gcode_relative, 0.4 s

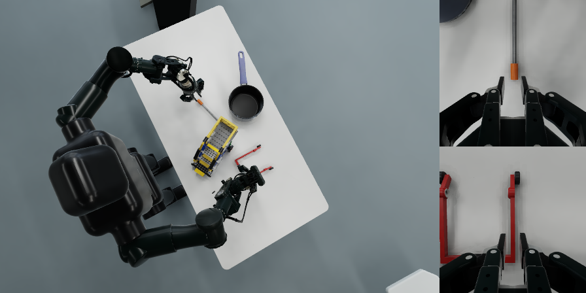R 491 -221 70, 42 -1 -91, -1 -100 1, 19. L 438 241 71, 15 -23 -96, -96 -27 -8, 27. Camera 320 -207 1512, 7 13 -99, 88 -47 0

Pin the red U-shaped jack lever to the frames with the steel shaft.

T1 G91 G1 X0.0 Y0.0 Z0.0 A0.0 B0.0 C0.0 S19.2
T2 G91 G1 X3.1 Y-4.8 Z-26.7 A0.0 B-0.2 C-0.1 S27.1
